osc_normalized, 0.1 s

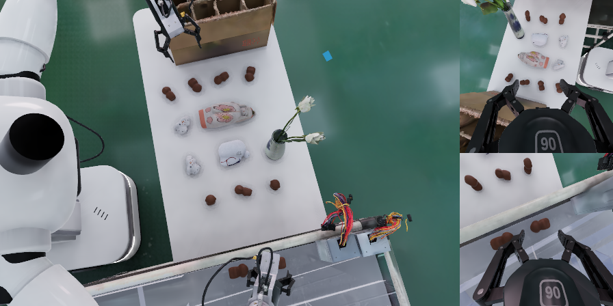R 522 -324 213, 30 27 -92, 92 -33 20, 84. L 354 401 287, 26 -47 -84, -94 -32 -12, 98. Camera 404 -215 1333, 4 24 -97, 99 -15 0

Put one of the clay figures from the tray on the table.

[0.001, 0.002, -0.003, 0.000, 0.000, 0.000, -0.71, 0.000, 0.000, 0.000, 0.000, 0.000, 0.000, -1.00]
